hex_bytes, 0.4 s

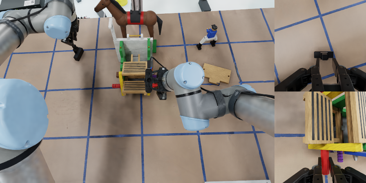R 51 709 341, -24 91 34, 2 -35 94, 18. L -348 668 569, -25 97 8, 28 0 96, 30. Camera 791, -5 91 40, 100 5 0

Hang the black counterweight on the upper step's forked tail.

800800800800800800FFF7FC80486B800800800A91
